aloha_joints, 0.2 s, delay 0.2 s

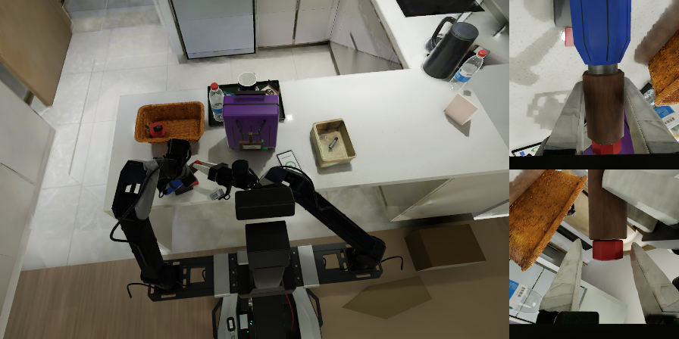R joints 53 155 -84 -70 9 -134, 380 209 137, 48 88 -3, -57 33 75, 45. L joints -16 110 -55 9 7 -133, 363 255 112, 42 0 -91, 79 50 36, 34. Camera -141 27 1065, 46 -3 -89, -10 -100 -2
[-0.271, 1.912, -0.967, 0.157, 0.130, -2.326, 0.34, 0.923, 2.710, -1.470, -1.223, 0.157, -2.346, 0.45]

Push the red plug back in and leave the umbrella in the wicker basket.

[-0.270, 1.912, -0.966, 0.155, 0.131, -2.326, 0.00, 0.899, 2.649, -1.343, -1.285, 0.183, -2.344, 0.46]
